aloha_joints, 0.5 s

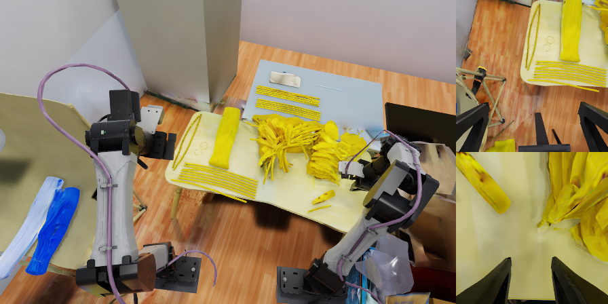R joints -30 123 92 -64 -10 -114, 344 -396 52, 0 20 -98, 99 -12 -2, 41. L joints 12 73 90 -78 7 12, 274 267 316, 49 -2 -87, -4 -100 0, 90. Camera -84 42 919, 51 3 -86, 10 -100 2
[0.207, 1.281, 1.572, -1.368, 0.118, 0.211, 1.00, -0.523, 2.155, 1.607, -1.124, -0.169, -1.982, 0.46]

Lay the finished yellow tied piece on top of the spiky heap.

[0.207, 1.281, 1.572, -1.368, 0.118, 0.211, 1.00, -0.475, 2.028, 1.458, -1.095, -0.157, -1.099, 0.46]
